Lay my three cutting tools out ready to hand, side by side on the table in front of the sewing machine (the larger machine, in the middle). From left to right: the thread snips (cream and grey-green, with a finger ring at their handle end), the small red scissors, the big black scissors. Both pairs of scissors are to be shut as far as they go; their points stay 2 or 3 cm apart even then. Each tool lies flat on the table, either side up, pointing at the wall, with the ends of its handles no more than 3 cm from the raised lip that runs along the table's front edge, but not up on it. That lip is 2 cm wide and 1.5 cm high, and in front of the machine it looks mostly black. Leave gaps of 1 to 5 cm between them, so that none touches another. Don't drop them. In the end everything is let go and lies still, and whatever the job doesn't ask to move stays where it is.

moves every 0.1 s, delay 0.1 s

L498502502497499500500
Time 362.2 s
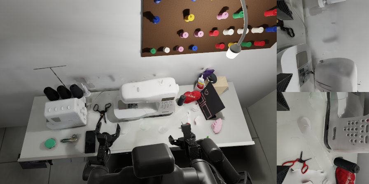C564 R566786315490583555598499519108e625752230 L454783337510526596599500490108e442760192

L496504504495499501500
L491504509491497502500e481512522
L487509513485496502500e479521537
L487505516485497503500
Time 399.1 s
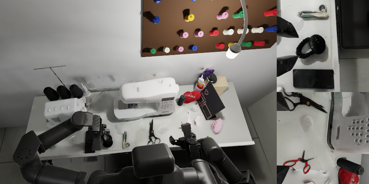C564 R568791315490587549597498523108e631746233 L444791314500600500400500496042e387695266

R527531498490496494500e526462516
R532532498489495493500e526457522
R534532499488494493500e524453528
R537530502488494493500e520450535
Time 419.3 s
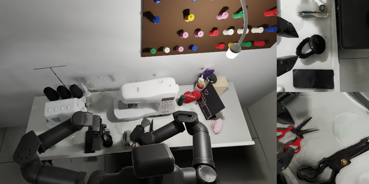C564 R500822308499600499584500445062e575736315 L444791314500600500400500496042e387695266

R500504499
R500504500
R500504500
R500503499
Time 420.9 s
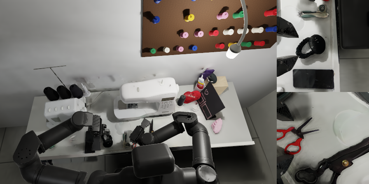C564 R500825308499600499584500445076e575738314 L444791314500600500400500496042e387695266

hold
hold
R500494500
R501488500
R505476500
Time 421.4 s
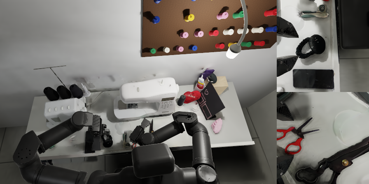C564 R500823307499600499584500445076e576736315 L444791314500600500400500496042e387695266

R509468501500499500500
R520466503500497500500
R532468504500496500500
R540470505501496500500
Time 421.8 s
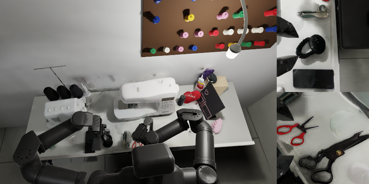C564 R508811308500600498586499448076e585729316 L444791314500600500400500496042e387695266

R543472505501496501500
R545472505500495501500
R546472505500496500500
R545472506501496500500
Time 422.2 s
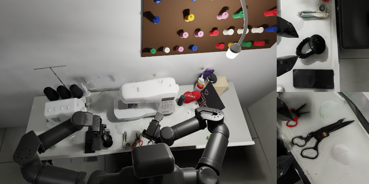C564 R526800310499600498589500455076e605719311 L444791314500600500400500496042e387695266

R544472505501496500500
R543473505501496500500e544472466
R541474505501496500500e540474462
R530480506
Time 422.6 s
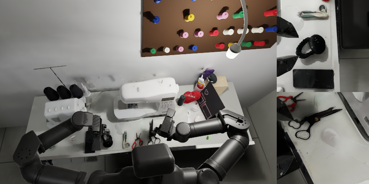C564 R544789311499600498592500462076e623710300 L444791314500600500400500496042e387695266

R521487504501499500500
R509493502
R503497501
hold
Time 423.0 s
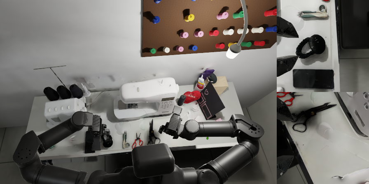C564 R549786312499600499593500462076e629707293 L444791314500600500400500496042e387695266

hold
hold
hold
hold
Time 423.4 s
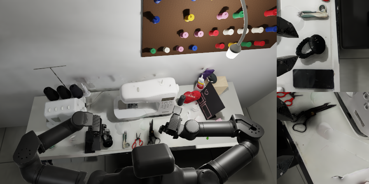C564 R549786312499600499593500462076e629707293 L444791314500600500400500496042e387695266

hold
hold
hold
hold
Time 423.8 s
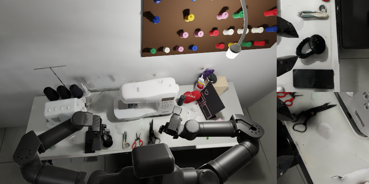C564 R549786312499600499593500463076e629707293 L444791314500600500400500496042e387695266

hold
hold
hold
hold
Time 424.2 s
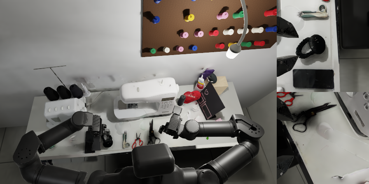C564 R549786312499600499593500463076e629706293 L444791314500600500400500496042e387695266

done
